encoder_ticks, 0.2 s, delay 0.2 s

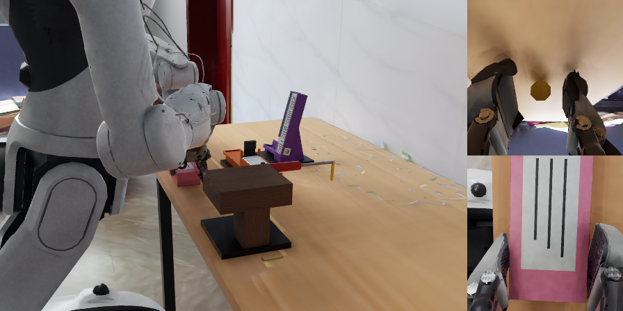R joints -75 -67 32 -105 -72 -30 54, 205 85 26, 0 62 -78, 100 -1 0, 64. L joints 61 -30 -25 -110 59 -30 -83, 233 372 14, -4 37 -93, -100 -10 0, 35. Camera -75 -1043 442, 33 89 -31, 94 -34 0
1194,1282,2413,851,1223,1705,2660,64,2744,1709,1767,799,2720,1703,1109,35

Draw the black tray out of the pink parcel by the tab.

1194,1282,2413,851,1223,1705,2660,23,2731,1806,1724,669,2626,1696,1127,36
